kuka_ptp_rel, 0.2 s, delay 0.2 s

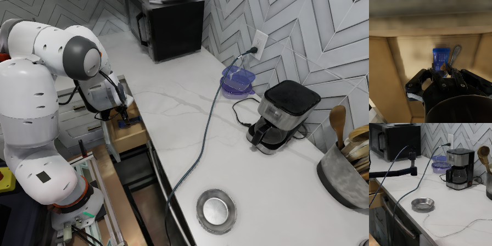R joints 21 24 25 -137 -38 157 89, 310 366 -168, 4 -3 -100, 17 99 -2, 38. Camera 229 -419 651, 35 55 -76, 84 -54 0

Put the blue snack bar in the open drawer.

PTP_REL {A1 0.06, A2 0.00, A3 -0.01, A4 0.00, A5 0.00, A6 0.00, A7 0.05}
GRIP(59.9)
